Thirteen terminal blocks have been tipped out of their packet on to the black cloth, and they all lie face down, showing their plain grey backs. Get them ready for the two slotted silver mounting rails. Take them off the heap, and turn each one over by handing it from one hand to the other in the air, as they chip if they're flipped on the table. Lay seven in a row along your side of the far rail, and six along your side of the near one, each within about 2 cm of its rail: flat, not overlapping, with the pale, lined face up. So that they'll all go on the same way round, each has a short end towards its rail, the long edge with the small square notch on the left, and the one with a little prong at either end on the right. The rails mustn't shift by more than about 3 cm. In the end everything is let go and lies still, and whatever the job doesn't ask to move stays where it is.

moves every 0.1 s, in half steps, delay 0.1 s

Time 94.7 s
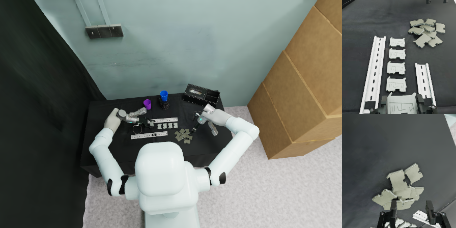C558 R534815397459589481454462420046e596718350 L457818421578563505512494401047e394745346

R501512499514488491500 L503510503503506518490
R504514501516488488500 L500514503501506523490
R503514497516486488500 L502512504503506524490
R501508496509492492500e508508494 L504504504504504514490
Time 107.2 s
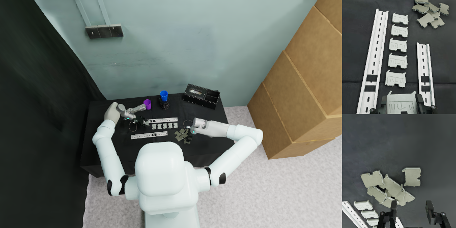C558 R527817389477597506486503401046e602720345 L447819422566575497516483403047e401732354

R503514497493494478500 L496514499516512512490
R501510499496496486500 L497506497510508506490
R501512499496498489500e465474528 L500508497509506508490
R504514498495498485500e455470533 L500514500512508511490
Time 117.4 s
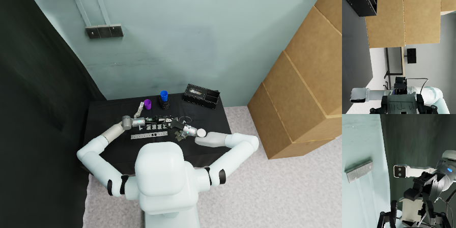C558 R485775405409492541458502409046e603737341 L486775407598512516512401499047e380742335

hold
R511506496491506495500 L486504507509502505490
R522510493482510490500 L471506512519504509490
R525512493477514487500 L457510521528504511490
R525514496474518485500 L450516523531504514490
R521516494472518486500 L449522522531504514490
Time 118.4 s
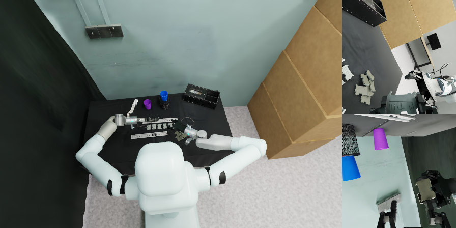C558 R493784403422527557438483423046e609731334 L470784412596524514527412461047e380742334

R513516503474518485500 L456532517529508515490
R510518501474516485500 L456532517529510515490
R507518501474516485500 L456532517529510515490
R506518502474516485500 L457536515529510515490
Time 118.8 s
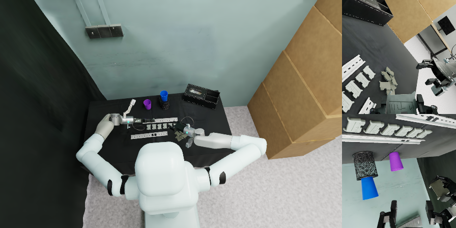C558 R497789404434548558427476436046e609729335 L461791414594531513533426441047e381741335

R506518502474516485500 L457536515529512515490
R507520504474516485500 L460538515528514517490
R507520507474516485500 L459538517528514517490
R507520507474516485500e471504536 L460538515527514518490
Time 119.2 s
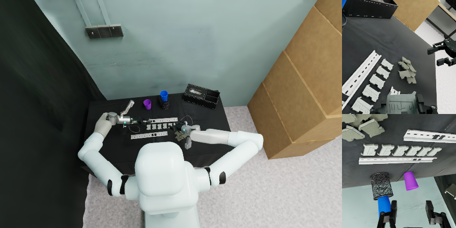C558 R499795404448567553417473452046e605727341 L452799417591539512534445424047e383741337

R506520508475516483500e468504539 L460538515527514518490
R504526504474518485500 L464536514527514518490
R504526504472516483500 L465538512524516518490
R506524508472516483500 L469536510524518518490
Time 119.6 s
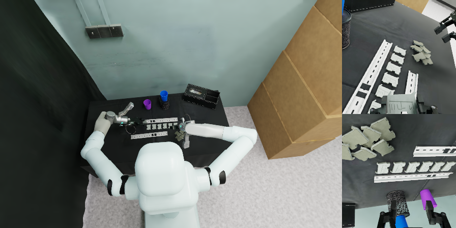C558 R502800404463582544408476468046e599727348 L445808419586549510531465412047e385742340

R506520511474518485500 L472534513522516520490
R506522508474518485500 L475530510521518521490
R506524508475516483500 L478526510521518521490
R505524510473516482500 L484524510520518523490
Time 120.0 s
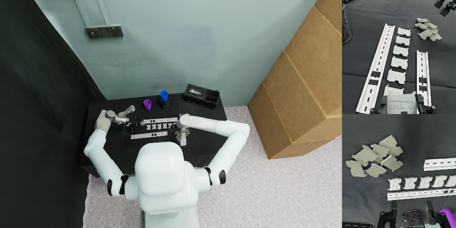C558 R504806405478593529403482485046e590726356 L439815420580560508522484404047e389742343

R503522508475516483500 L488522508517518523490
R502514507485510490500 L495510506508512515490
R504514504487510491500 L496508504505510515490
R507516501482512490500e462478519 L493512505505510518490
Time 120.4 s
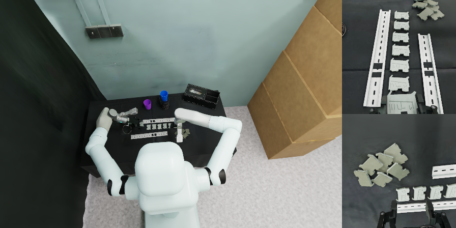C558 R504809406489598516401490496046e581726362 L436819421571570506513495401047e391740345

R503518503482510490500e453472523 L498510506507510519490
R506508508491506492500 L502504504504506511490
R506508508491506492500 L503504503501506511490
R506512502487508491500 L499510501500506516490
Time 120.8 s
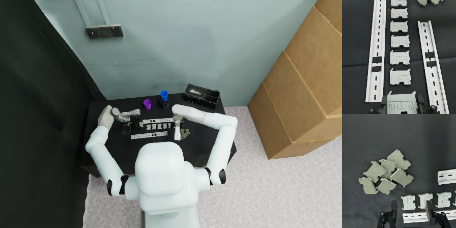C558 R505812406495600506400495504046e574723365 L435822422563577505508499400047e392738347

R503514503488508492500e458476514 L502508504500504516490
R503510500494504495500e474474509 L503502503501502508490e506482508
R507498507 L504498501e503486505
R503498503
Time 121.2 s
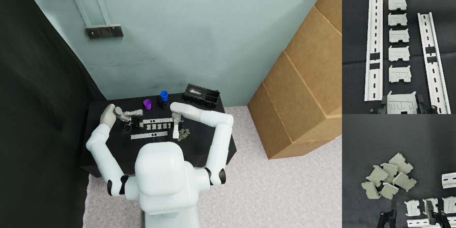C558 R505814406499600500400499508046e569720367 L435823422557582503506499400047e393736348

hold
L500498503
L500498503
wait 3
R516504500499496504500
R530508502498492509500
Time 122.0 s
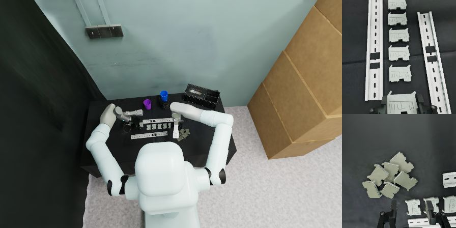C558 R506814406499600500400499507046e569720366 L435823422557582503506500400047e393735349

R541512505496494510500
R540512500496494510500e534494485
R541514499498492509500e534494485
R543510503499492507500
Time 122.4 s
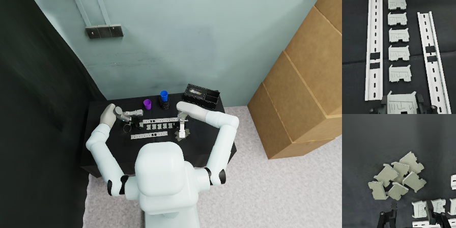C558 R513816407492600498400492501046e576720364 L435823422557582503506500400047e393735349

R538510502499492510500
R540512500498492511500
R538512499496492510500
R537510501496494510500
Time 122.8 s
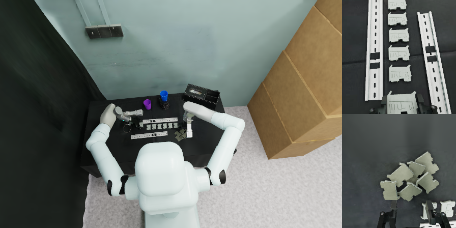C558 R521818407486599496401486494046e583721360 L435823422557582503506500400047e393735349

R533508502496494510500
R528508501498494509500
R517506502499496507500
R513506501499496507500
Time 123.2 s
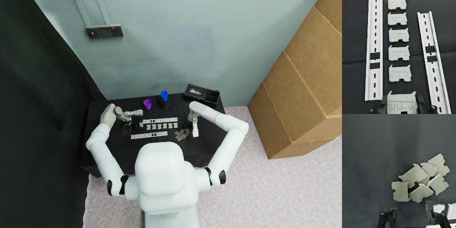C558 R526819408481598494402480490046e587723358 L435823422557582503506500400047e393735349

R513506501499496507500
R516506500498496506500
R510504501
R510502501499496504500
